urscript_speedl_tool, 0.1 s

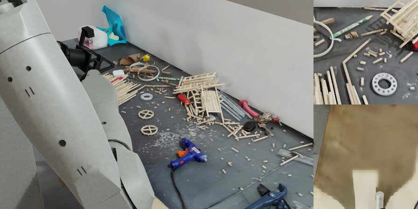R -165 687 927, -1 100 -1, 60 2 80, 15. L -176 540 1242, 77 34 53, 57 -1 -82, 89. Camera 703, 0 49 87, 100 0 0

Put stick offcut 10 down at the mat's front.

speedl(in_tool([-0.032, 0.049, -0.107, -0.10, -0.06, 0.06]), a=5) # right
rq_move(209) # right
speedl(in_tool([0.000, 0.000, 0.000, 0.00, 0.00, 0.00]), a=5) # left
rq_move(2) # left
